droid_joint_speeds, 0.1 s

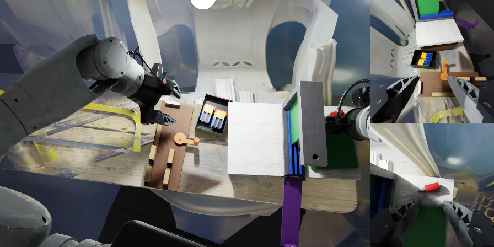R joints -51 -47 27 -71 62 52 -2, 471 -253 96, 25 10 -96, 40 -92 0, 51. L joints 76 -42 -52 -88 -1 15 -56, 361 154 125, 10 -57 -82, -99 -17 0, 60. Camera 88 22 992, 27 10 -96, 35 -94 0

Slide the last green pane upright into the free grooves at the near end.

[-0.17, 0.19, 0.05, -0.29, 0.10, -0.05, -0.15, 0.35, 0.00, 0.00, 0.00, 0.00, 0.00, 0.00, 0.00, 0.24]
